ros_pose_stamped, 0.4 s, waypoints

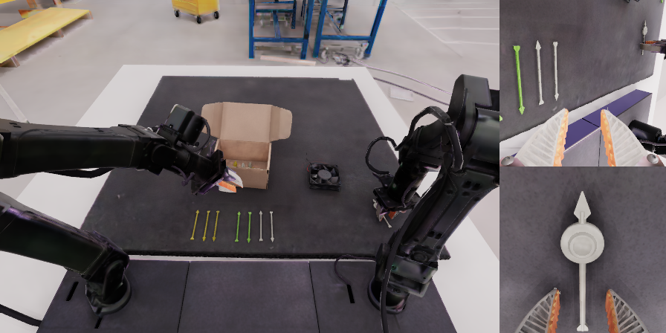R 226 -380 15, -1 0 -100, 18 -98 0, 32. L 209 35 154, 14 -73 -67, -1 -67 74, 21. Camera -220 2 629, 72 0 -69, 0 -100 0
right_pose: {position: {x: 0.2256, y: -0.3801, z: 0.0154}, orientation: {x: -0.996, y: -0.091, z: 0.003, w: 0.001}}
right_gripper: {position: 0.0315}
left_pose: {position: {x: 0.2085, y: 0.0348, z: 0.1542}, orientation: {x: 0.913, y: 0.024, z: 0.066, w: 0.403}}
left_gripper: {position: 0.0211}

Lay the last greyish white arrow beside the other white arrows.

right_pose: {position: {x: 0.2257, y: -0.3804, z: 0.0148}, orientation: {x: -0.996, y: -0.091, z: 0.003, w: 0.000}}
right_gripper: {position: 0.0000}
left_pose: {position: {x: 0.2088, y: 0.0350, z: 0.1540}, orientation: {x: 0.913, y: 0.024, z: 0.066, w: 0.403}}
left_gripper: {position: 0.0537}
